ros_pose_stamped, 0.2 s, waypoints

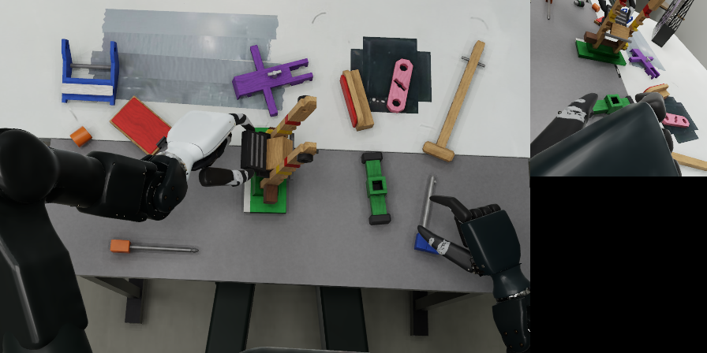R 356 -223 125, 48 80 -35, 83 -30 47, 42, tips -10 63 197, -4 121 196, -15 81 136, -37 91 130, -58 103 126. L 454 59 116, 0 -78 -62, 100 1 0, 60, tips 14 41 183, 25 151 188, 33 95 136, 54 101 128, 77 112 122. Camera 129 26 1140, 26 1 -96, 3 -100 0
right_pose: {position: {x: 0.3559, y: -0.2225, z: 0.1246}, orientation: {x: -0.586, y: -0.576, z: -0.552, w: 0.143}}
right_gripper: {position: 0.0421}
right_thumb: {thumb_x: -0.0100, thumb_y: 0.0628, thumb_z: 0.1974}
right_index: {index_x: -0.0041, index_y: 0.1205, index_z: 0.1960}
right_middle: {middle_x: -0.0150, middle_y: 0.0809, middle_z: 0.1360}
right_ring: {ring_x: -0.0367, ring_y: 0.0907, ring_z: 0.1296}
right_little: {little_x: -0.0578, little_y: 0.1030, little_z: 0.1258}
left_pose: {position: {x: 0.4543, y: 0.0592, z: 0.1162}, orientation: {x: 0.635, y: 0.639, z: -0.306, w: 0.307}}
left_gripper: {position: 0.0602}
left_thumb: {thumb_x: 0.0140, thumb_y: 0.0410, thumb_z: 0.1833}
left_index: {index_x: 0.0251, index_y: 0.1508, index_z: 0.1879}
left_middle: {middle_x: 0.0326, middle_y: 0.0946, middle_z: 0.1356}
left_ring: {ring_x: 0.0544, ring_y: 0.1011, ring_z: 0.1276}
left_little: {little_x: 0.0766, little_y: 0.1118, little_z: 0.1219}

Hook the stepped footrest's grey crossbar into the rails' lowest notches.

right_pose: {position: {x: 0.3559, y: -0.2225, z: 0.1245}, orientation: {x: -0.586, y: -0.576, z: -0.552, w: 0.143}}
right_gripper: {position: 0.0487}
right_thumb: {thumb_x: -0.0101, thumb_y: 0.0631, thumb_z: 0.1973}
right_index: {index_x: -0.0042, index_y: 0.1197, index_z: 0.1959}
left_pose: {position: {x: 0.4543, y: 0.0592, z: 0.1162}, orientation: {x: 0.636, y: 0.640, z: -0.305, w: 0.306}}
left_gripper: {position: 0.0145}
left_thumb: {thumb_x: 0.0139, thumb_y: 0.0410, thumb_z: 0.1833}
left_index: {index_x: 0.0252, index_y: 0.1505, index_z: 0.1879}
